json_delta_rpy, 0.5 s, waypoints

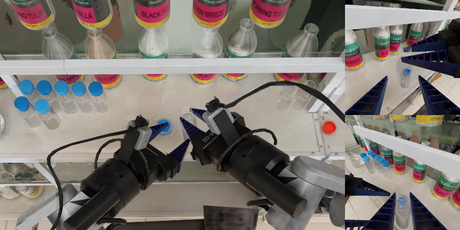R 469 14 198, 70 61 -37, 66 -75 -1, 27. L 443 40 165, 68 -67 -31, -65 -74 19, 61. Camera 139 61 1013, 38 -2 -93, -4 -100 0

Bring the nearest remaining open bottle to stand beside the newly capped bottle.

{"right": {"position": {"x": -1.4, "y": 21.9, "z": 7.1}, "rotation": {"roll": -0.5, "pitch": 0.1, "yaw": 3.4}, "grip": 0.00}, "left": {"position": {"x": 17.8, "y": -6.0, "z": -8.6}, "rotation": {"roll": -0.8, "pitch": 0.6, "yaw": -1.1}, "grip": 0.60}}
